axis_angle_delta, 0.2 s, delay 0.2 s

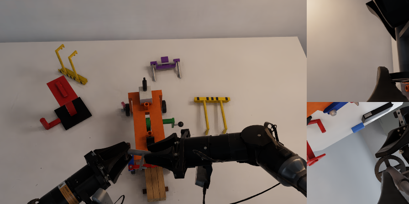R 249 22 226, 7 94 -32, -86 22 46, 26. L 257 83 220, 62 -78 -1, -11 -7 -99, 39. Camera 15 26 813, 54 -2 -84, -3 -100 0

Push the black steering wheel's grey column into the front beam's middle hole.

right position: -0.2 -2.4 0.9; rotation: 0.79 -0.38 -0.48 0.1; gripper: 2.7
left gripper: 0.0
